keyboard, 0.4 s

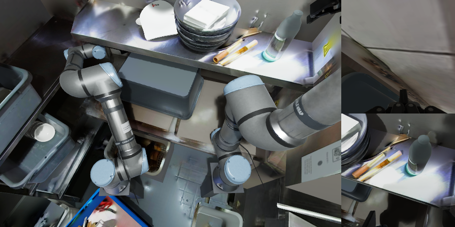R 412 328 463, -2 89 46, 100 2 0, 88. L -268 922 1023, 75 59 29, 55 -80 22, 0. Camera 1067, -1 88 48, 100 1 0

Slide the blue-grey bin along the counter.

L> d7 s27
